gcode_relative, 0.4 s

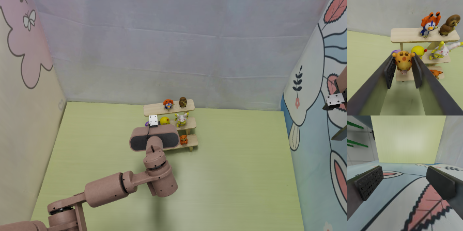R 420 -409 457, -1 1 -100, 100 -1 -1, 82. L 548 71 180, 70 9 -71, 14 -99 1, 26. Camera 52 -15 1062, 52 2 -85, 3 -100 0

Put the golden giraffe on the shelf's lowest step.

T2 G91 G1 X-17.0 Y4.2 Z-74.4 A0.0 B0.0 C-0.1 S21.3
